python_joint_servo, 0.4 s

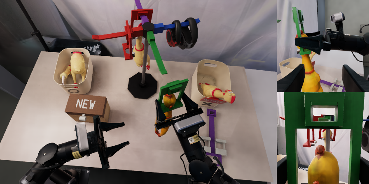R joints 52 60 -38 54 -35 -49, 283 -90 401, 90 42 9, 42 -91 0, 88. L joints -25 50 -29 70 -50 -67, 156 58 383, 36 -93 10, -93 -36 -2, 54. Camera 53 10 902, 44 2 -90, 9 -100 2
right.servo_j([0.912, 1.048, -0.655, 0.935, -0.616, -0.858])
right.gripper.move(0.088)
left.servo_j([-0.440, 0.870, -0.515, 1.214, -0.874, -1.178])
left.gripper.move(0.054)

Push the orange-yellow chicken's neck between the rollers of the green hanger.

right.servo_j([1.025, 1.148, -0.743, 1.156, -0.780, -1.057])
right.gripper.move(0.046)
left.servo_j([-0.312, 0.799, -0.522, 1.363, -0.986, -1.354])
left.gripper.move(0.055)
